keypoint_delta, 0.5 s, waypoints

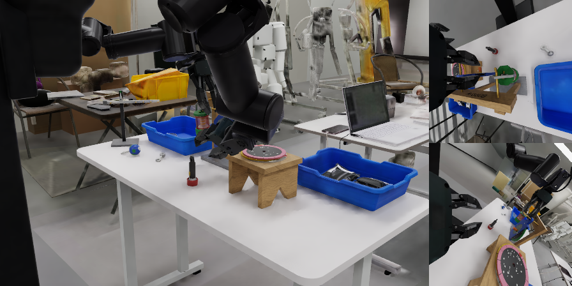R -25 357 1116, -42 45 79, 76 65 4, 41. L -10 318 1410, 25 93 -27, 81 -4 58, 30. Camera 540, 0 30 96, 100 1 0

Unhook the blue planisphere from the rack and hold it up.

R500500500503503501497497500 L516502510496498490507493490
